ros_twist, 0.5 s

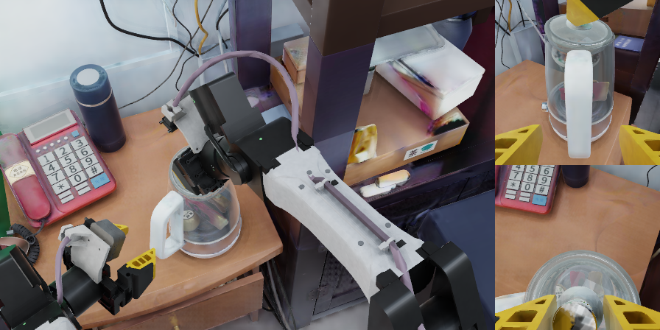R 374 -35 209, 57 26 -78, 41 -91 0, 31. L 299 85 163, 50 -83 -24, -85 -52 1, 52. Camera -98 55 916, 52 -19 -83, -34 -94 0

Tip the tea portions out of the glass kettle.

right_twist: {linear: {x: -0.001, y: 0.004, z: 0.050}, angular: {x: -0.01, y: 0.01, z: -0.02}}
right_gripper: {position: 0.000}
left_twist: {linear: {x: 0.012, y: -0.018, z: -0.001}, angular: {x: 0.00, y: 0.02, z: 0.01}}
left_gripper: {position: 0.052}
